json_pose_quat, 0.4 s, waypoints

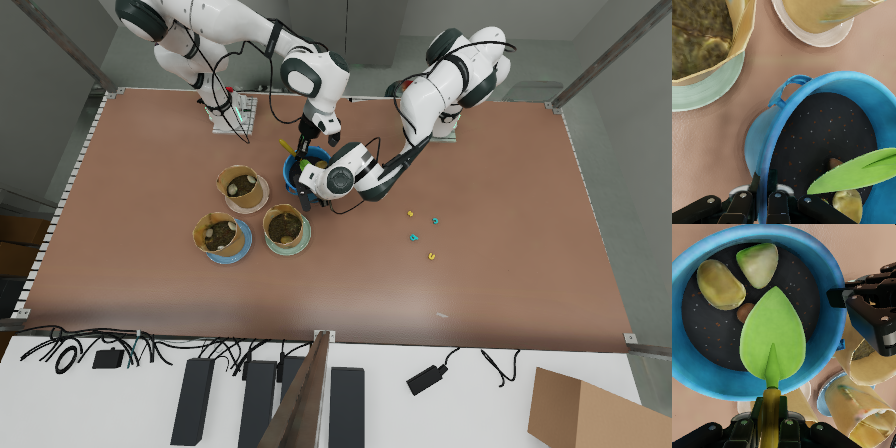R 349 -118 251, 26 -40 -88, 96 0 28, 17. L 451 -51 171, -35 -27 -90, -85 -30 42, 10. Camera 875 27 1047, -31 0 -95, -3 100 1
{"right": {"position": [0.349, -0.118, 0.251], "rotation": [0.242, 0.707, 0.663, -0.044], "gripper": 0.017}, "left": {"position": [0.451, -0.051, 0.171], "rotation": [0.215, 0.804, -0.550, -0.070], "gripper": 0.010}}

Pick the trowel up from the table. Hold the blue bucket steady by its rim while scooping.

{"right": {"position": [0.340, -0.097, 0.230], "rotation": [0.212, 0.721, 0.660, -0.012], "gripper": 0.000}, "left": {"gripper": 0.000}}
